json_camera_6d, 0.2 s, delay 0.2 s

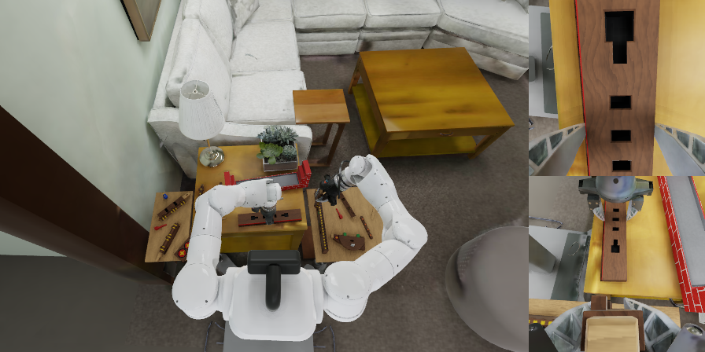R 256 103 1298, -48 47 74, -9 -87 49, 24. L 25 210 1442, 2 49 87, -9 -87 49, 58. Camera 1389, -1 -50 -87
{"right": {"position": [0.256, 0.103, 1.298], "rotation": [-0.871, -0.170, -0.462, -0.090, -0.867, 0.490], "gripper": 0.024}, "left": {"position": [0.025, 0.210, 1.442], "rotation": [-0.996, 0.085, -0.026, -0.087, -0.867, 0.490], "gripper": 0.058}}

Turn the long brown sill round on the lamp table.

{"right": {"position": [0.255, 0.103, 1.298], "rotation": [-0.871, -0.170, -0.461, -0.090, -0.867, 0.490], "gripper": 0.000}, "left": {"position": [0.026, 0.214, 1.450], "rotation": [-0.996, 0.085, -0.026, -0.087, -0.867, 0.491], "gripper": 0.017}}
